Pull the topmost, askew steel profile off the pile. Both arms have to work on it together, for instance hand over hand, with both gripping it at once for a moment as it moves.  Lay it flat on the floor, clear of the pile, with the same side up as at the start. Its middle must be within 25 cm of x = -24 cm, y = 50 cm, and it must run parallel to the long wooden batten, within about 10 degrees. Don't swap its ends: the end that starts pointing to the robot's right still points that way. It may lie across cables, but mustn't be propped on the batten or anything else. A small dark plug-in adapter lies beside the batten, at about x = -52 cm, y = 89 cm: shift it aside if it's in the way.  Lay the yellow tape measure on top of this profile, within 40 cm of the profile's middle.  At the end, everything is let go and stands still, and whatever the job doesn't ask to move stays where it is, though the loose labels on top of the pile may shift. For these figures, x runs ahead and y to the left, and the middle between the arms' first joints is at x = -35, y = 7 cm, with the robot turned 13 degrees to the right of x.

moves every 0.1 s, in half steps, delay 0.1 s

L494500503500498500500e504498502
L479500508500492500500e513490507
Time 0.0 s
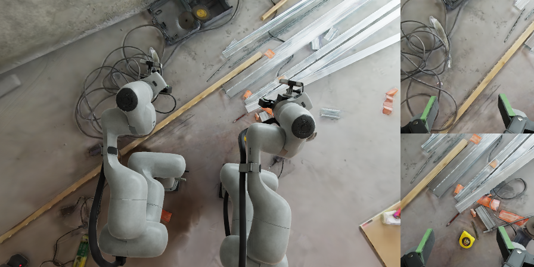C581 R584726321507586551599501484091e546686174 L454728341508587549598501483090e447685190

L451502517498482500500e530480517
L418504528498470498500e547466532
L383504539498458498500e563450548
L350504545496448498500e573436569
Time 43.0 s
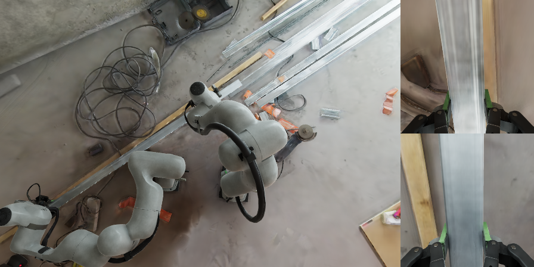C581 R504811338509599505558498418049e543665265 L296805192490599494445500584048e420725177

R438480444506504495490 L427536449504494498490
R438480444506502495490 L427536449504494498490
R440482446506502495490 L427536451502494496490e422524542
R439484448506502495490 L427536453502494496490e416524548
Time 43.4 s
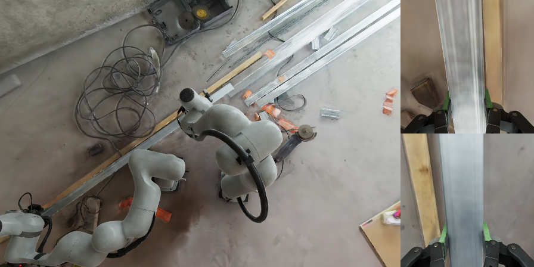C581 R493811331508600505559499419049e540665264 L288806183490599494444499583048e414727180

R435484450505502493490 L425536453502494496490
R435486452505502493490 L425536453502494496490
R440510458504502496490 L430556459502494496490
R450530465504502496490 L441574468502494496490
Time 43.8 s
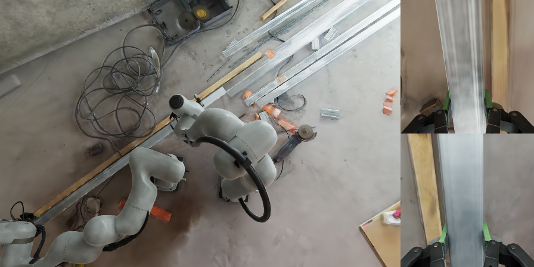C581 R482811324509599506560500420049e537666263 L279807172490599494443499582048e405730185

R463542471504502496490 L450586479502494496490
R476538482504504496490 L461578494502494496490
R489538489504504498490 L470574505e452532545
R499534494504504498490 L477566514e463522536
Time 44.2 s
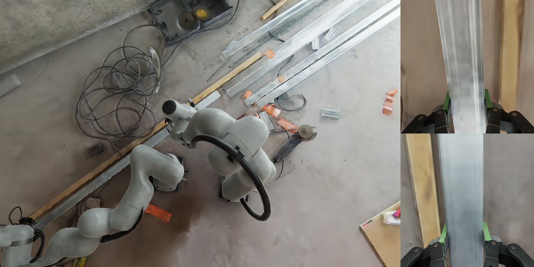C581 R475817320510599505561498421049e532669267 L274816166491599494442500581048e397736191

R506532497506504497490 L482560518
R510526499506504497490 L486550519
R510520499506504497490 L486542519
R512510499506504497490 L488534519
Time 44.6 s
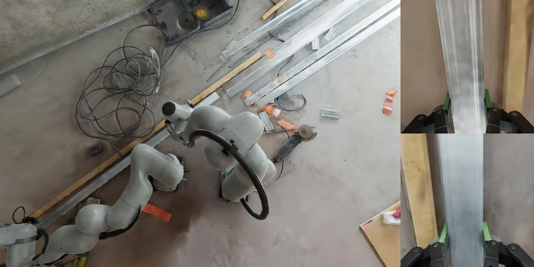C581 R474823320509599505561498421049e530671270 L273821165491599494441500581048e395738193

R512506499506504497490 L488534521
R514506499506504497490 L488538523
R514510499506504497490 L488540523
R514510499506504497490 L488544523e482506520
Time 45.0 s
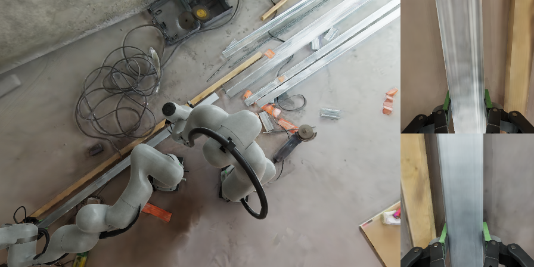C581 R474825320509599505561498421049e529673272 L273823165492599494441500581048e394739194

R514506499506504497490 L488538523e482504520
R514500499506504497490 L488530521
R514496497506504497490 L490518519
R514494497506504495490 L490510517
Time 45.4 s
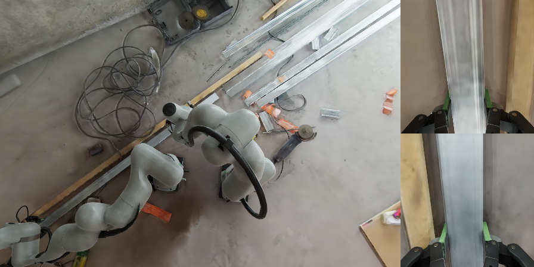C581 R474827320509599505561499421049e528674273 L273826166491599495441499581048e393739195

R514492497506504495490 L492510517
R516492496506504495490 L492510517
R516492496506504497490 L493510515
R514492495 L495506509
